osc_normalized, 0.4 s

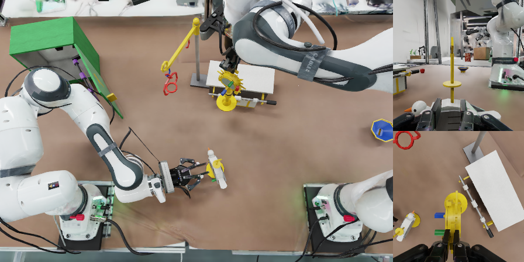R 396 -78 392, -1 -1 -100, 79 -62 0, 6. L 119 15 103, 28 -96 -2, -96 -28 0, 28. Camera -38 26 1051, 32 2 -95, 0 -100 -2

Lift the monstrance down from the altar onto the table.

[-0.195, 0.158, -0.199, 0.003, 0.002, -0.287, 1.00, 0.000, 0.000, 0.000, 0.000, 0.000, 0.000, 0.34]
